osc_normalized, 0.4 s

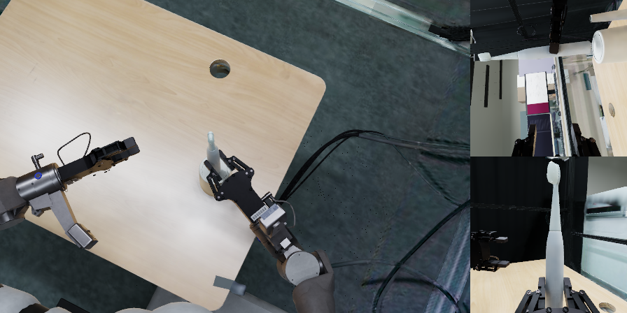R 376 171 182, 40 89 23, 91 -41 0, 24. L 326 325 198, 77 -63 0, 7 8 -99, 47. Camera 108 -1 1227, 27 13 -95, 44 -90 0

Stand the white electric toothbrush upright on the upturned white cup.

[-0.001, -0.006, -0.019, 0.000, 0.000, 0.000, 1.00, 0.000, 0.000, 0.000, 0.000, 0.000, 0.000, -0.36]
